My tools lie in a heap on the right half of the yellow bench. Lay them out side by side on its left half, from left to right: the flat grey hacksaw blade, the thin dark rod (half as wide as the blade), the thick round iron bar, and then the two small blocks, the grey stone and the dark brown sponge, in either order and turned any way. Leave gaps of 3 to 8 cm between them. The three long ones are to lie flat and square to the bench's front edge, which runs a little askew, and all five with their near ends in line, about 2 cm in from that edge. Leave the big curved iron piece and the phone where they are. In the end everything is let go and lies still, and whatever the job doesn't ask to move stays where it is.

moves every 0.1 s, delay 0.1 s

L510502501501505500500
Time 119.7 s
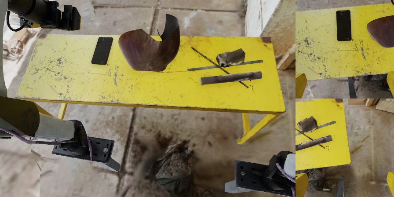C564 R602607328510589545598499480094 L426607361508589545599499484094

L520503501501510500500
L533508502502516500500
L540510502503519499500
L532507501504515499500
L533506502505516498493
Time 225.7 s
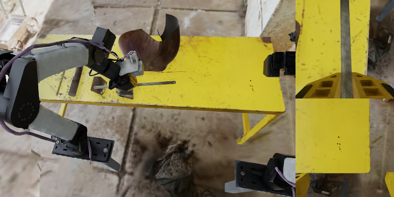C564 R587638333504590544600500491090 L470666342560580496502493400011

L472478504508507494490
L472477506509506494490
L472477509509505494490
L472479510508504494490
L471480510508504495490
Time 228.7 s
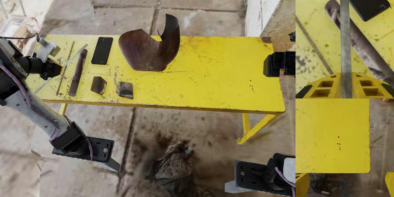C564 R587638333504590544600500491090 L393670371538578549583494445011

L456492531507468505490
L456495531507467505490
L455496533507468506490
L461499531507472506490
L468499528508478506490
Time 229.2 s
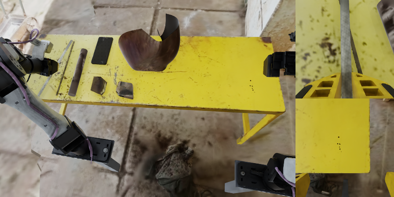C564 R587638333504590544600500491090 L383678378519580557597493477011

L474497525509483507490
L477493522509487507490
L478489521509491507490
L480487519509494507490
L483488515508496507490
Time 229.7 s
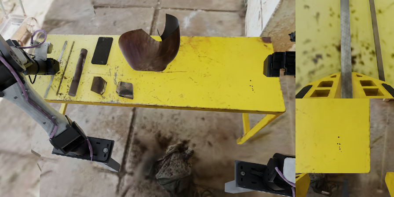C564 R587638333504590544600500491090 L381682381512579560599494488012

L485491514507497506490
L487494513506498506490
L489497512505499505490
L491497509504499505490
L492497507503499504490
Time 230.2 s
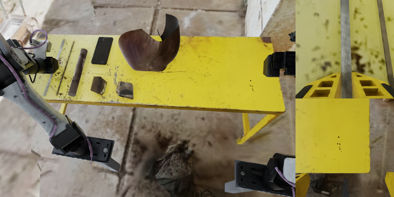C564 R587638333504590544600500491090 L379682384509577563599497489011

L493497505502499503490
L493497504502499503490
L494497503502499503490
L494497503502499503490
L494497503501499502490
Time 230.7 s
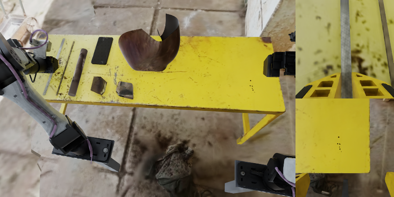C564 R587638333504590544600500491090 L378682385508577564599498489011

L494497503
L494497502
L494497502501499502520
L494497502501499502520
L494497502501499502516
L492497501500498503500
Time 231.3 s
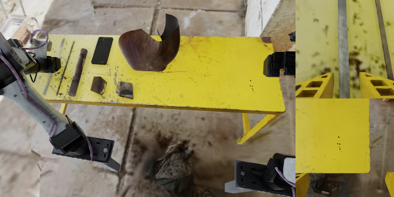C564 R587638333504590544600500491090 L379682385510576564599498488030

L492497500500498503500
L492497500500498503500
L492489500500498503500
L492481500500498503500
L492467500500498503508
L492454501501498503508
L492435502502498504540
L490417506505499505540
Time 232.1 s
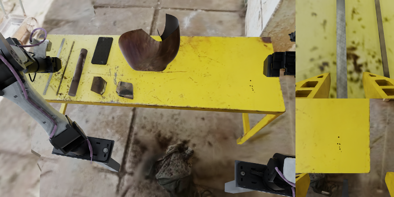C564 R587638333504590544600500491090 L380680383511580559599494489054

L489425510508499506540
L491431508508499506521
L495440503505499504510
L495450503505499503500
L493454506507499505500
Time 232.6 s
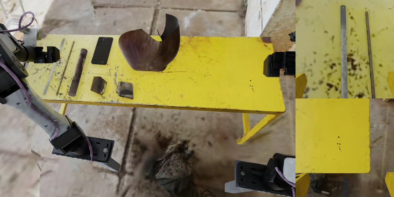C564 R587638333504590544600500491090 L379664384510580559599495490094

L494461506508499506500
L493465506508500506500
L492464508509500506500
L492464509509500506500
L492465509509500506500
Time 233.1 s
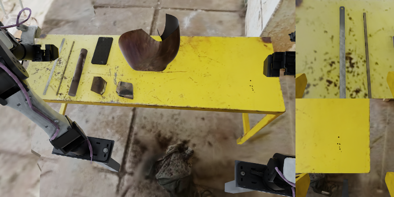C564 R587638333504590544600500491090 L378660384509579560599497490094

L494474507507500505500
L497487504504500503500
L499498502
L499502501
L499502501
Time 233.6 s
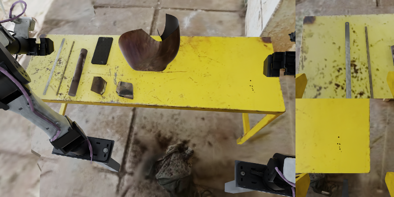C564 R587638333504590544600500491090 L378654385506577564599500490094

L499502501
L500502501
L500503500
L500503500
L500503499
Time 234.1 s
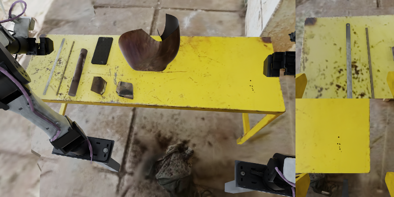C564 R587638333504590544600500491090 L377654386506576565599501490094

L501503499
L501504499
L501503499
L501503499
L501503499
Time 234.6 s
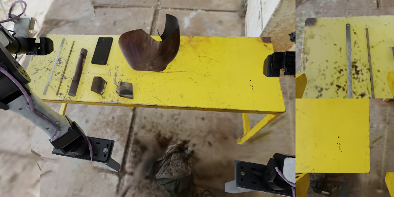C564 R587638333504590544600500491090 L377654386506576565599501490094

L501503499
L501503499
L501503499
L501503499
L500502499
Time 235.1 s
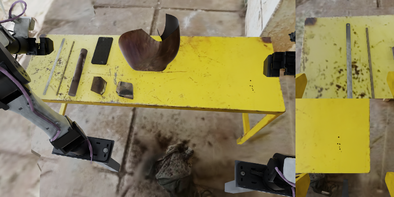C564 R587638333504590544600500491090 L377654386506576564599501490094

L500502499
hold
hold
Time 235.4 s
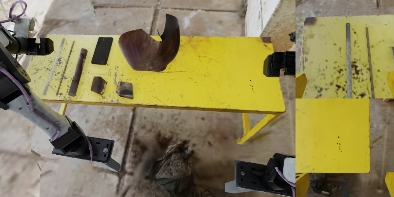C564 R587638333504590544600500491090 L377654386506576564599501490094

done
